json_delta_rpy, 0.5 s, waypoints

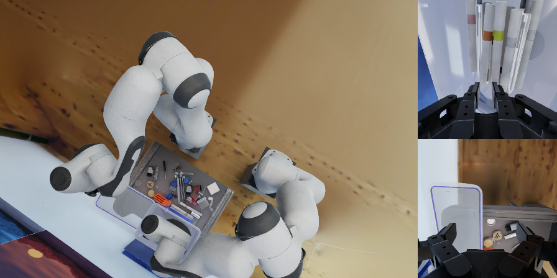R 347 -400 225, 0 0 -100, -100 1 0, 85. L 474 -36 61, 29 31 -90, -95 -1 -31, 19. Camera 139 -35 1259, -14 -8 -99, -49 87 0

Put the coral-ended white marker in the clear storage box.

{"right": {"position": {"x": 0.1, "y": 0.1, "z": 0.1}}, "left": {"position": {"x": 0.8, "y": -0.9, "z": 2.7}, "rotation": {"roll": -0.1, "pitch": -0.3, "yaw": -0.1}}}
